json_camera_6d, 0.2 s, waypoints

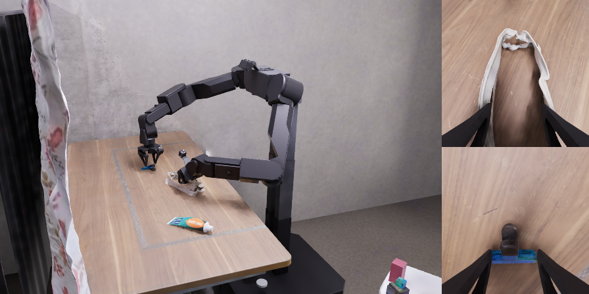R -359 81 1995, 0 94 33, -71 23 -66, 54. L -162 148 1794, -44 49 75, 72 -30 62, 60. Base. Camera 799, 0 -94 -34
{"right": {"position": [-0.359, 0.081, 1.995], "rotation": [0.701, 0.236, -0.673, -0.714, 0.228, -0.662], "gripper": 0.054}, "left": {"position": [-0.162, 0.148, 1.794], "rotation": [-0.530, -0.819, 0.222, 0.725, -0.301, 0.619], "gripper": 0.060}, "base": [0.000, 0.000, 0.000]}

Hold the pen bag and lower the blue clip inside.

{"right": {"position": [-0.361, 0.083, 1.995], "rotation": [0.700, 0.238, -0.673, -0.714, 0.225, -0.663], "gripper": 0.055}, "left": {"position": [-0.162, 0.148, 1.794], "rotation": [-0.529, -0.819, 0.222, 0.725, -0.301, 0.619], "gripper": 0.061}, "base": [0.000, 0.000, 0.000]}
